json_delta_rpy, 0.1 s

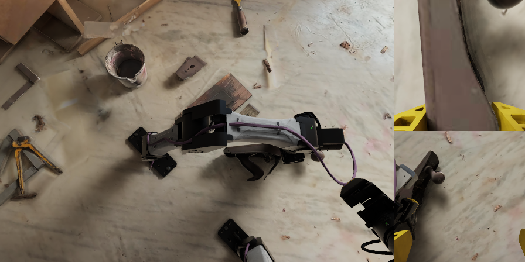R 278 -275 304, 49 1 -87, -1 -100 -1, 94. L 331 -102 78, 18 -16 -97, -61 -79 2, 49. Camera 36 35 820, 16 16 -97, 71 -71 0

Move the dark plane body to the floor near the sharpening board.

{"left": {"position": {"x": -0.1, "y": 0.3, "z": -3.3}, "grip": 0.07}}
